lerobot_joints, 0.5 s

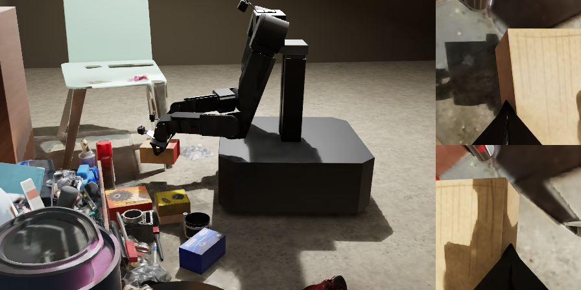R joints -14 2 24 -75 -26 -24 59, 563 -76 178, 38 23 -90, -5 -96 -27, 0. L joints 20 -5 -29 69 31 10 -60, 574 53 177, 30 -32 -90, -22 -94 27, 0. Torso joints 317. Base. Camera 257 1995 926, 3 -94 -34, -100 -3 0
{"right_j1.pos": -14.3, "right_j2.pos": 2.3, "right_j3.pos": 24.0, "right_j4.pos": -75.4, "right_j5.pos": -25.9, "right_j6.pos": -23.6, "right_j7.pos": 58.7, "right_grip.pos": 0, "left_j1.pos": 19.9, "left_j2.pos": -5.3, "left_j3.pos": -29.2, "left_j4.pos": 69.1, "left_j5.pos": 30.7, "left_j6.pos": 9.9, "left_j7.pos": -60.2, "left_grip.pos": 0, "t1.pos": 316.7, "forward.pos": 0.0, "left.pos": 0.0, "turn_left.pos": 0.0}

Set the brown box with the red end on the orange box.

{"right_j1.pos": -17.2, "right_j2.pos": -0.8, "right_j3.pos": 24.9, "right_j4.pos": -70.9, "right_j5.pos": -25.1, "right_j6.pos": -24.5, "right_j7.pos": 57.7, "right_grip.pos": 0, "left_j1.pos": 21.8, "left_j2.pos": -7.4, "left_j3.pos": -27.8, "left_j4.pos": 66.9, "left_j5.pos": 32.7, "left_j6.pos": 6.9, "left_j7.pos": -60.4, "left_grip.pos": 0, "t1.pos": 316.7, "forward.pos": 0.0, "left.pos": 0.0, "turn_left.pos": 0.0}
